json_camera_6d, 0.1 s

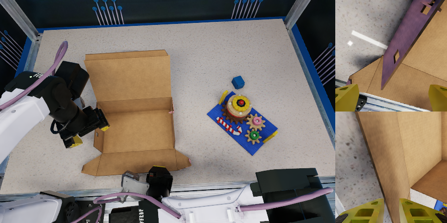R -30 186 617, -5 -30 95, 16 -94 -29, 15. L -226 67 610, 10 47 88, 85 -49 17, 69. Camera 696, -1 -42 -91
{"right": {"position": [-0.030, 0.186, 0.617], "rotation": [-0.986, -0.137, -0.090, 0.158, -0.945, -0.288], "gripper": 0.015}, "left": {"position": [-0.226, 0.067, 0.610], "rotation": [-0.512, -0.732, 0.449, 0.853, -0.495, 0.166], "gripper": 0.069}}

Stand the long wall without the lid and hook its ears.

{"right": {"position": [-0.007, 0.200, 0.612], "rotation": [-0.999, 0.052, -0.013, -0.038, -0.863, -0.504], "gripper": 0.016}, "left": {"position": [-0.228, 0.084, 0.604], "rotation": [-0.519, -0.689, 0.507, 0.849, -0.482, 0.214], "gripper": 0.070}}
